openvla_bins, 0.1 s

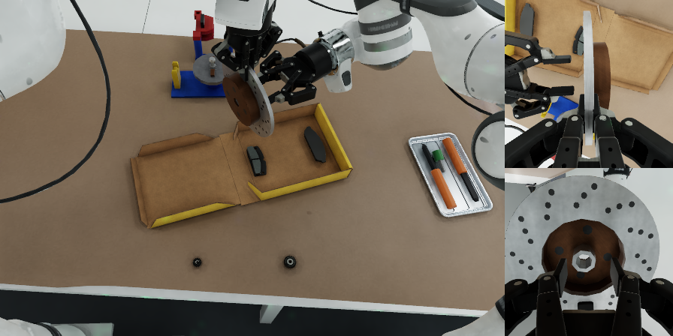R 18 -156 751, -82 52 -26, 58 71 -40, 49. L -11 -180 678, -4 48 88, -84 47 -29, 9. Camera 837, 4 -49 -87

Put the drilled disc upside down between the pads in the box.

125 130 127 129 127 128 145 128 128 128 128 128 128 1
